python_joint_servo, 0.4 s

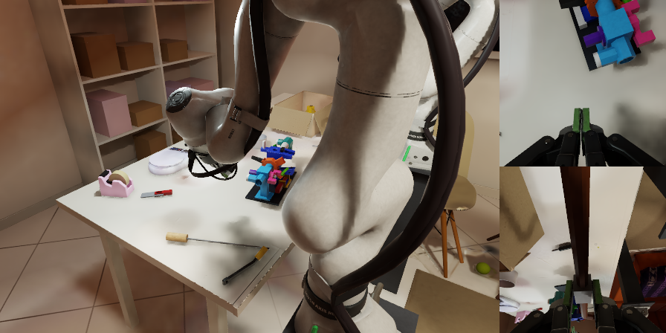R joints -9 -28 -22 -157 19 116 57, 304 -549 216, 2 50 -86, -100 6 1, 21. L joints -20 -3 2 -148 -61 145 132, 434 266 155, 9 -55 -83, -99 6 -14, 0. Camera -104 936 642, 49 -73 -48, -83 -55 -1
right.servo_j([-0.162, -0.494, -0.387, -2.743, 0.324, 2.018, 1.000])
right.gripper.move(0.021)
left.servo_j([-0.350, -0.052, 0.033, -2.575, -1.070, 2.537, 2.301])
left.gripper.move(0.000)

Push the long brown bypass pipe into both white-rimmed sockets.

right.servo_j([-0.067, -0.522, -0.277, -2.784, 0.425, 2.092, 1.099])
right.gripper.move(0.000)
